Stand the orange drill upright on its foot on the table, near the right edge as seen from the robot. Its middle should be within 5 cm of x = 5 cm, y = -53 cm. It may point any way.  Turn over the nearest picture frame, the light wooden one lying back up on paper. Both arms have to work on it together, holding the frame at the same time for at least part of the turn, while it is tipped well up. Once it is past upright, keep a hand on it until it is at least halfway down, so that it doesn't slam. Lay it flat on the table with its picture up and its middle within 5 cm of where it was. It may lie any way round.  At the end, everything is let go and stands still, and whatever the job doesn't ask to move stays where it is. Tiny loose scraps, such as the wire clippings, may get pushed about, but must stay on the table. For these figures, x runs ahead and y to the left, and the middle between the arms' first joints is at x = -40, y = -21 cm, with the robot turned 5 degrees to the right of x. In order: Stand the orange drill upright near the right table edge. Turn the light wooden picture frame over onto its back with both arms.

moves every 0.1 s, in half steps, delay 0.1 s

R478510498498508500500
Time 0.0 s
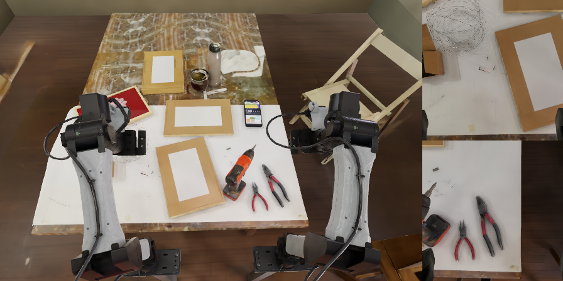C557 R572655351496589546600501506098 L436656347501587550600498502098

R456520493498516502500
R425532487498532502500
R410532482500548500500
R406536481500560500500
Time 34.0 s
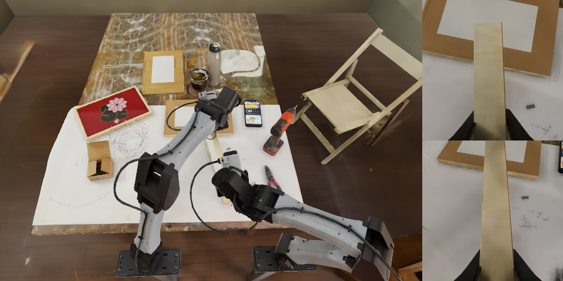C557 R512684343479559578596498527019 L497685391488581558597497525019

R506500503500502500482 L496502499497502504483
R503488496504502503490 L493484495501502506490
R500476492506502503490 L492468490502502509490
R485468491504500509490 L476458489502500513490
R475460493502500513490 L463452493503500517490
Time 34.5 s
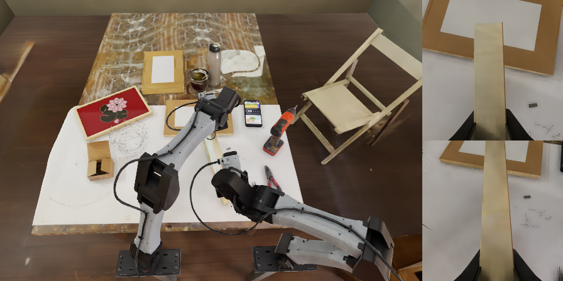C557 R510684341477559577596501528019 L495685390485582555596500526019

R460460496500500518490 L446450493502500523490
R444464495499498524490 L430452492500500529490
R428474492498496530490 L413460487499500535490
R419480488498496532490 L401462485499498538490
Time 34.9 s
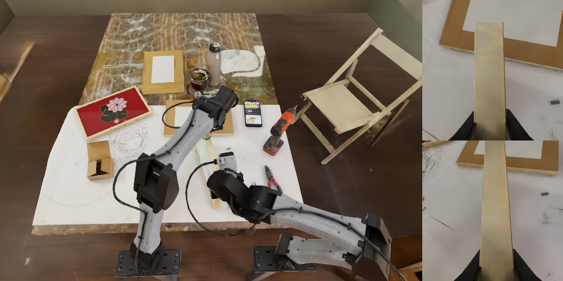C557 R503682339469559574595514529019 L487683388474582551595513527019

R417486486495496534490 L396470478499498538490
R416492481493494533490 L391476472496496540490
R426498481494496529490 L401482472497498536490
R434502483495496527490 L413486475497498534490
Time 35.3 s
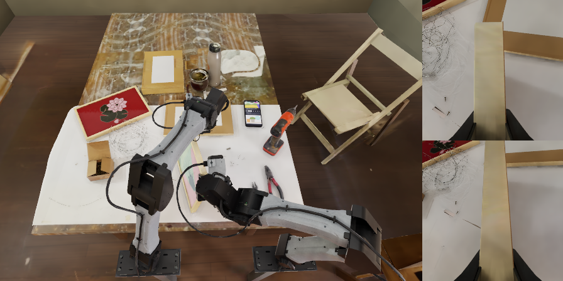C557 R490684336457556571590531530019 L473684384459579547591530529019

R454506487495498524490 L432488481498500530490
R467510491496498520490 L450492486499502526490
R486512497497500514490 L469494492500502522490
R496510501498500512490 L478492496500502520490
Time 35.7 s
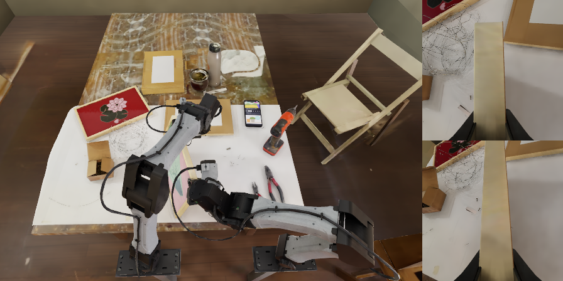C557 R484687334450553568586541531019 L466687382451575544587540529019

R503510505500500512490 L488490500500504518490
R509514506498500510490 L493498503500504518490
R513516507494500509490 L497504504497504516490
R517518507493502507490 L501510504495504515490
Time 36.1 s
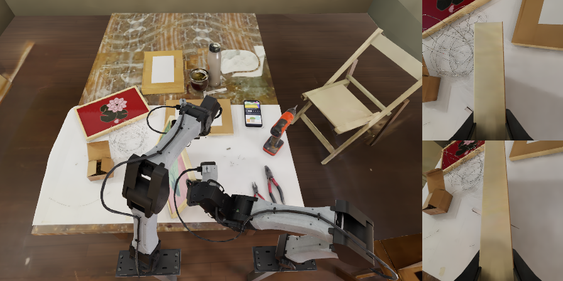C557 R484688334447550568583545532019 L465687382447573544585544530019

R515516507493502507490 L501508506495504515490
R515516507495504507490 L501506506495504515490
R513516507495504505490 L499506506495504513519
R511516506495504503490 L497508506496504511519
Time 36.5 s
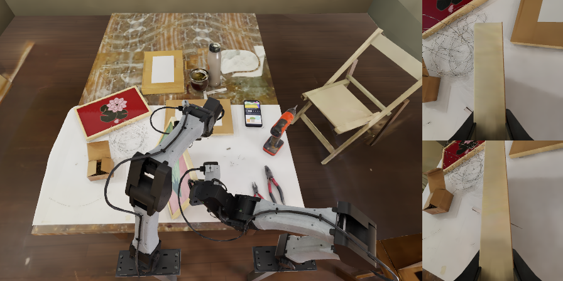C557 R485689335445550567582548532019 L465689382445572543584547529021

R511514506493504503490 L503492505496502509539
R507510505 L513480505501498506524
R509512504497500504490 L522454502506498503521
R511514504497500506490 L530436502509498498511
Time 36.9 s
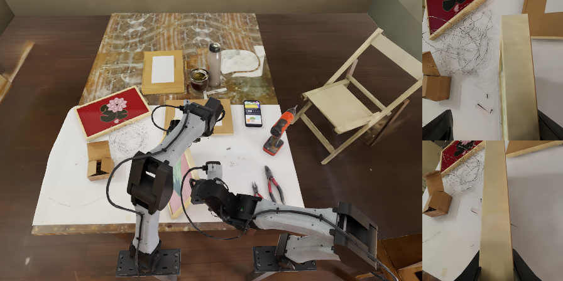C557 R486690336445550567581551529019 L465685380442571540581554522065

R521522506490496510490 L494440499514496493506
R531530510483494515490 L458450498518494489500
R543540510468482520490 L422462481522494484500
R547552507455470522490 L405470467523496478500
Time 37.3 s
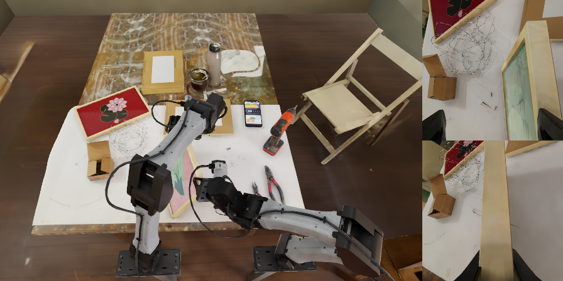C557 R491692339439548563575561526019 L462678379444570544583550525071

R547568499445456522490 L407490453522502470508
R542580486438444523490 L416508449519508465508
R535598468442438523490 L441520456512510468506
R526602452448432526490 L466522467507510473500
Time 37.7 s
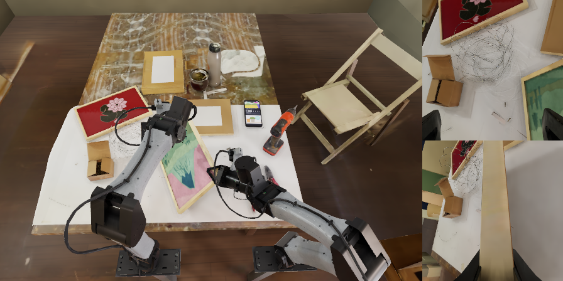C557 R503696349426547548561577519019 L444675371453569554588534533079

R518610440457442520504 L494522487502510480500
R511610435467452514500 L507520497499508485500
R506612430472462507508 L511514504500504488500
R510602447479476504500 L509510506502500488500
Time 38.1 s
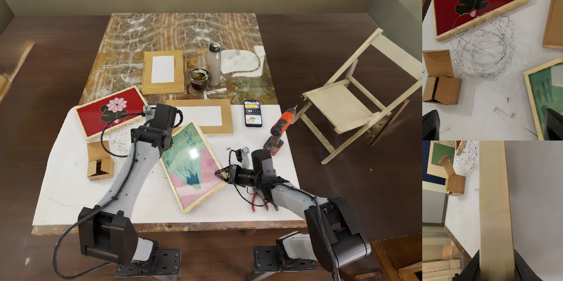C557 R507707349415544529550584520020 L443677369458571556591531529080

R512600458483484495509 L507508505504500489500
R510598459486488487500 L507506505504498489500
R508592461492490480514 L504506503502498490500
R507586465495492475496 L504502503504498493500
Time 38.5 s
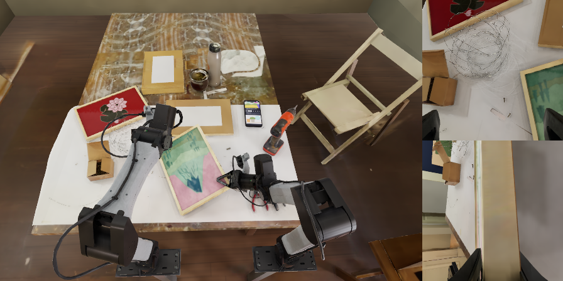C557 R509720347414545522549586516029 L444678369461573556592528528080

R503562472500492478500
R498532489509490483493
R506534491507494483504
R513532494506494481500
